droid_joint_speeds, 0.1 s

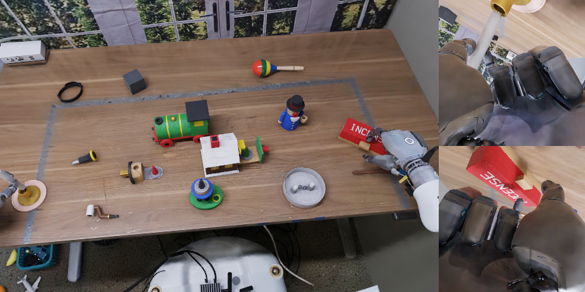R joints -100 -44 22 -105 -38 4 -7, 428 -489 67, 40 8 -91, -84 43 -33, 38, tips -48 -145 227, -44 -192 228, -17 -148 123, 4 -150 118, 19 -160 112. L joints 84 55 -4 -72 -14 -35 13, 489 477 99, 55 -63 -55, 75 66 -2, 10, tips -63 150 220, -64 170 221, -34 144 125, -13 145 122, 3 153 113. Camera 44 12 879, 50 -9 -86, -17 -98 0

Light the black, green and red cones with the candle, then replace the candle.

[0.00, 0.00, 0.00, 0.00, 0.00, 0.00, 0.00, 0.58, 0.000, 0.000, 0.000, 0.000, 0.000, 0.000, 0.000, 0.000, 0.000, 0.000, 0.000, 0.000, 0.000, 0.000, 0.000, 0.22, 0.09, -0.09, -0.23, -0.11, 0.22, -0.03, 1.00, 0.000, 0.000, 0.000, 0.000, 0.000, 0.000, 0.000, 0.000, 0.000, 0.000, 0.000, 0.000, 0.000, 0.000, 0.000]
